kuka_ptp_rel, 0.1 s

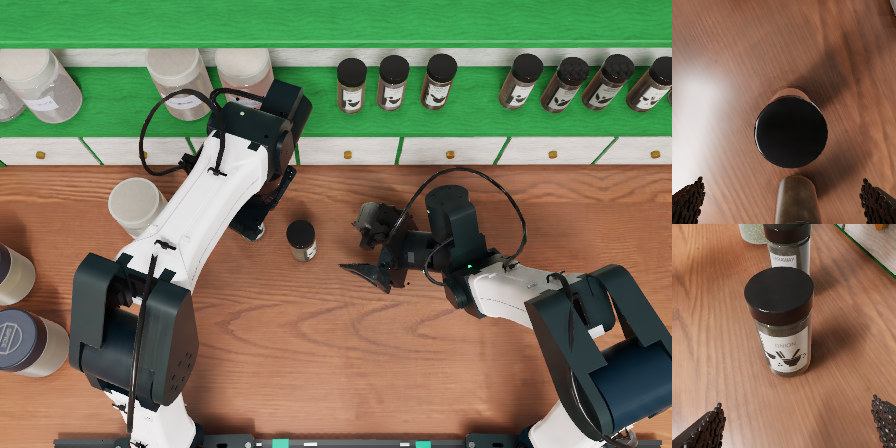R joints 25 103 37 28 -44 -25, 309 8 81, 25 86 -45, 96 -28 -1, 71. L joints -22 109 91 -70 -14 -84, 352 161 133, 10 23 -97, 89 -46 -2, 73. Camera 31 32 906, 36 0 -93, 0 -100 0

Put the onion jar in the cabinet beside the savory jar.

R: PTP_REL {A1 0.28, A2 0.26, A3 0.01, A4 0.49, A5 0.22, A6 0.24}
R: GRIP(71.7)
L: GRIP(72.3)
